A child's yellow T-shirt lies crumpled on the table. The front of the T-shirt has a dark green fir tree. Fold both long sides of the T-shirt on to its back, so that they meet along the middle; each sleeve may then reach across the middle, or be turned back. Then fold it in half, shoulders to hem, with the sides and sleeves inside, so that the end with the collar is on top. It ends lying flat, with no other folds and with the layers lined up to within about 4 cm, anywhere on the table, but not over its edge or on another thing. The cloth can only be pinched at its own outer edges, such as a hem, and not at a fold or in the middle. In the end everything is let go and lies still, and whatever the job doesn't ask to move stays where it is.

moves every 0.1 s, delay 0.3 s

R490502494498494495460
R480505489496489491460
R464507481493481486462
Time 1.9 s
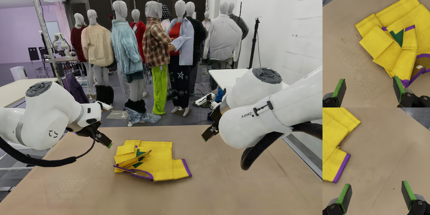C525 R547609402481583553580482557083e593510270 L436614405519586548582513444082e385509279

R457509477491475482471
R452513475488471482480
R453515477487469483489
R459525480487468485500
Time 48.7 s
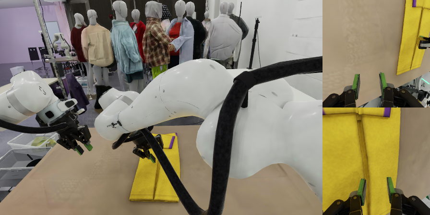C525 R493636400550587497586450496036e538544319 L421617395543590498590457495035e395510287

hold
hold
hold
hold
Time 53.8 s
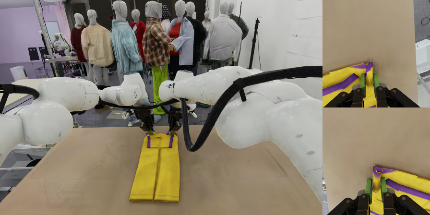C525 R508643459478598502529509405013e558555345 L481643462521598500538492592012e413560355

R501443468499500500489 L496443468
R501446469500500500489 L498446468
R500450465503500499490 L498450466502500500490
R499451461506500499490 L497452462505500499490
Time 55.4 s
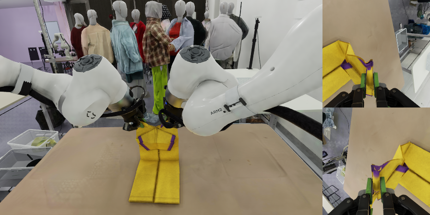C525 R504594403482581556531559426012e591509285 L478594404524580555537440571012e396510282

R505534469512500496490e429514433 L497528469511499500490
R502521480511500500490 L498519483505500500490
R501537470517501499490e361572382 L497532474508500500490
R505563462519501496490e350598376 L497538471506500500490
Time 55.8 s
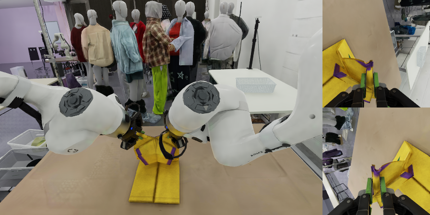C525 R504600392482568571532572439012e590510275 L478600394525569568536428560012e402512268

R508587459520502494490e348622380 L496552466504500501490
R519595473522505492490e359637395 L497543474500499501521
R531602483521506491490e379644414 L500525484500500500521
R537588492525506491490e408654425 L491500489492501504520
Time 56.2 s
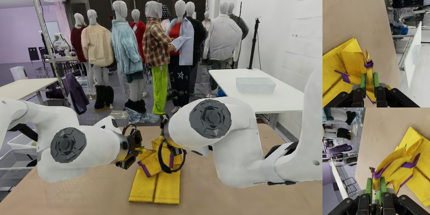C525 R498596381475559577529580448013e575517253 L477612384526562574536423553012e415520255

R538563497529506493490e442657432 L480482490485502506512
R531537495530505495490e481647440 L459476493474509512500e357446559
R521516490528503498490e516628449 L443481495467516516500e352467559
R510508477514501500490e537563463 L425488497462525518500e358485555
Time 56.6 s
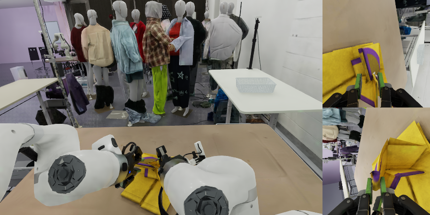C525 R498616372479544587532587464012e550549226 L476618377525564573536424554030e418524251

R504509467500501501490 L410501496452534520500e368493562
R505511472486501502490 L404511495446542517500e385498568
R505511482483501501490 L403516491442548514500e407500571
R503513491481500501490 L416519484445548508500e429501566
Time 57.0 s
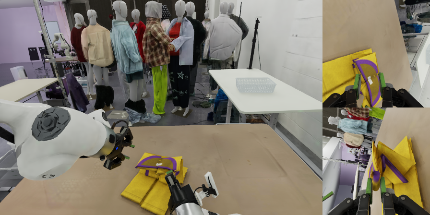C525 R504626366482519597535593488012e551587210 L466606381522574563545435561032e389514259

R501513492480500501490 L430517482451545502500e451501560
R501510494484500501490 L452513483463535497500e469502546
R502507496487500500490 L473506487476523495500e482501530
R502505497493500499519e502475516 L491501494490509497500e493501514
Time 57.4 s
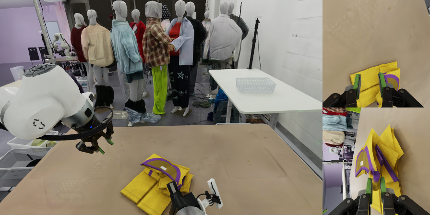C525 R504632358482541589533588466012e556563212 L444606384519594529568467565032e370513269

R503505497497500499519 L504500498
R503504497499501499519 L503502498
R502498501501501500511 L498501501
R502497502
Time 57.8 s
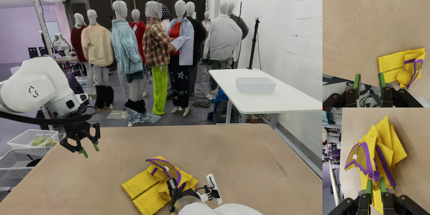C525 R504634357482555582533582453016e556546222 L434608380526597497582480553032e363513280

R502497502
R502498501
hold
hold
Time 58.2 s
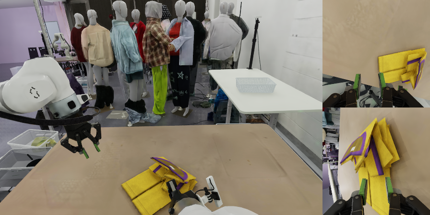C525 R504635356483555582533581452031e557545222 L434608380525597497582480553032e363513280

hold
R508489496493499499500
R516478492485499497500
R531472496475494493500
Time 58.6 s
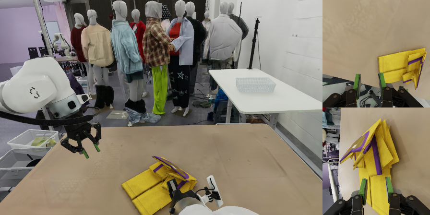C525 R505635356483555582533582452031e557546221 L434608380525597497582480553032e363513280

R539470504472490491500e599434559
R551468519471484491500e600452561
R563473525465479490500e601461565
R573475531460473491500e595469569
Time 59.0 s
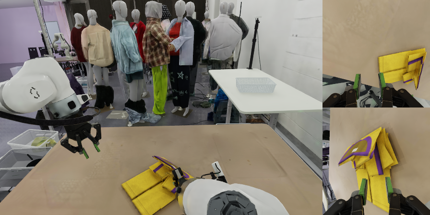C525 R510626356483568571537571440031e575527232 L434608380525597497582480553032e363513280

R581475536456468493500e582475571
R583476536455465496500e566479571
R584475536456464499500e548481573
R574478531462468502500e531485565
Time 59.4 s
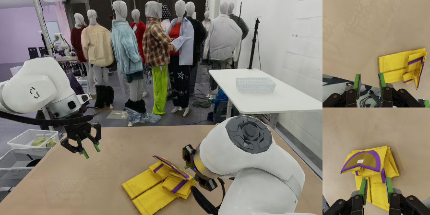C525 R522616362483582554549555432031e594518243 L434608380525597497582480553032e363513280

R563480526470473504500e517488556
R539487517482484504500e507493536
R512494508494496502500
R491503498
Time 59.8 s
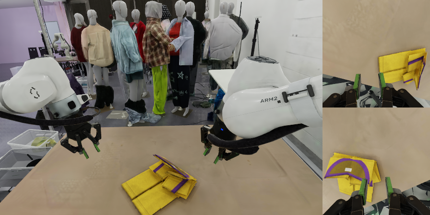C525 R542610371477596513571526435031e606513258 L434608380525597497582480553032e363513280

R500502500
R505499503
R502499501
hold
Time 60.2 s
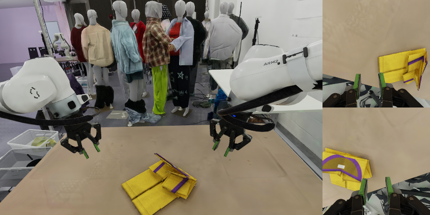C525 R548608374473596501576522439031e608512267 L434608380525597497582480553032e363513280

R502500501
hold
hold
hold
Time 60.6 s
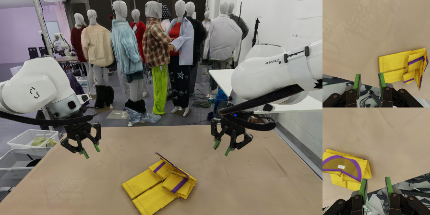C525 R548607374473596501576522439031e608512266 L434608380525597497582480553032e363513280

hold
hold
L513500500501499500522
L525500500502499500522
L547501501503498501520
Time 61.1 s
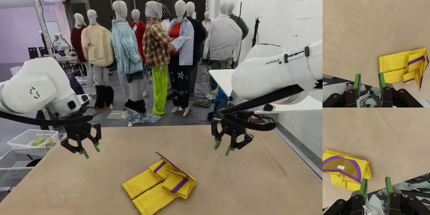C525 R549608374473596501576522439031e608512266 L434608380525597497582480553032e364513280

L557502502502497501512
L565500502503496501500
L565500502503496501500
L565499503504496500500
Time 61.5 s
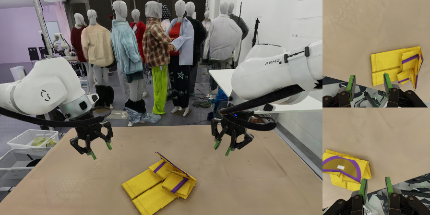C525 R549608374473596501576522439031e608512266 L447609380524597501581479554053e368512283

L566500503503496500500
L566506502503496501500
L565510501503496501500
L557521501504496501500
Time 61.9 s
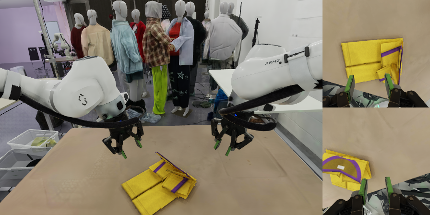C525 R549608374473596501576522439031e608512266 L474609380523597507578477558054e383510290

L548528500504496500500
L532527500503497500500
L522520500
L508507501
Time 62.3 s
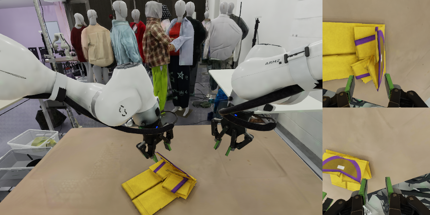C525 R549608374473596501576522439031e608512266 L499615380521597513575475561054e401511297

L503501501
hold
hold
hold
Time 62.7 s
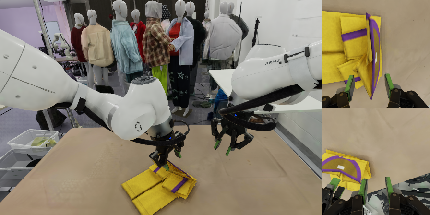C525 R549608374473596501576522439031e608512266 L507622380521597516574474562054e409514300

L502508498500499500506
L503516496500499500506
L505524497
L506524499
L505518501
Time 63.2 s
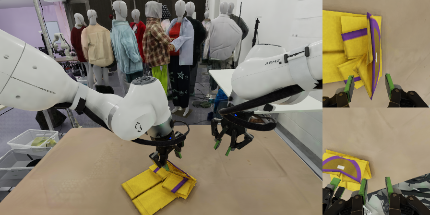C525 R549608374473596501576522439031e608512266 L507624379520597516574474562058e410514301

L505514502
L504506503500501500460
L505501504500501500460
L505498504500500500460
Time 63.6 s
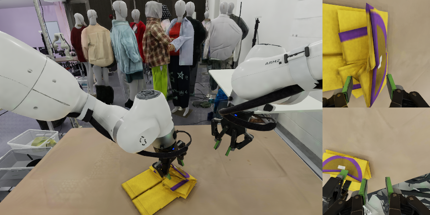C525 R549608374473596501576522439031e608512266 L509633378520597516574474563061e415516302

L504499503500500500460
L503500503500500500460
L503500502500500500468
L502500501500500500477
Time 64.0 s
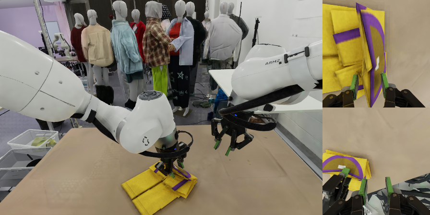C525 R549608374473596501576522439031e608512266 L510633380520597516574474562036e416517303

L501501500500500500484
L501501501500500500484
L501501501500500500484
hold
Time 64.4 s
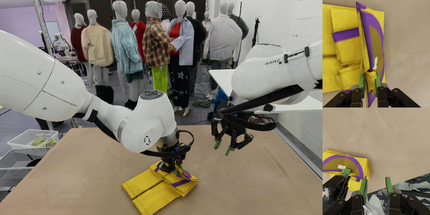C525 R549608374473596501576522439031e608512266 L511633380520597516574474562016e417517303

hold
hold
hold
hold
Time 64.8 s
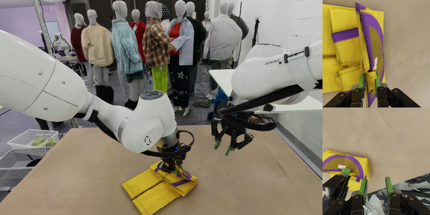C525 R549608374473596501576522439031e608512266 L511633380520597516574474562016e417517304

L499491499497500503490
L498483498494501507490
L497471498491501512490
L496467499490500514490
L495472500490500514490
L496477500491500513490
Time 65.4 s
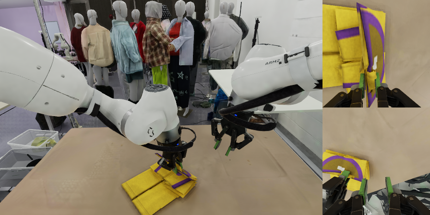C525 R549608374473596501576522439031e608512266 L511631380516598512575480563016e417517304

L496481499492501512490
L496480498492501511490
L495481499492500511490
L495483499492500511490
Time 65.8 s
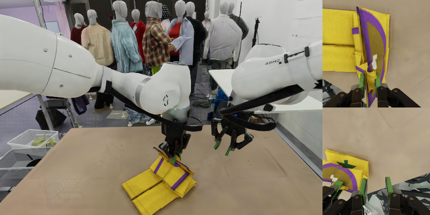C525 R549608374473596501576522439031e608512266 L509618379495600496577506563016e422521307

L495483498492500511490
L493483496492500510490
L487484493492501510490
L483486491492501510490
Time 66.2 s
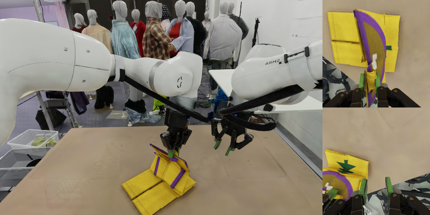C525 R549608374473596501576522439031e608512266 L506612377480597485575525561016e429526312

L479496487494501508490
L476506485496502504490
L476513486
L479512487
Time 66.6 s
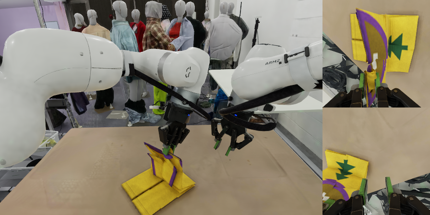C525 R549608374473596501576522439031e608512266 L502607374468591475572541556016e434532315

L489506494
L495502498
L499499502
L499499501
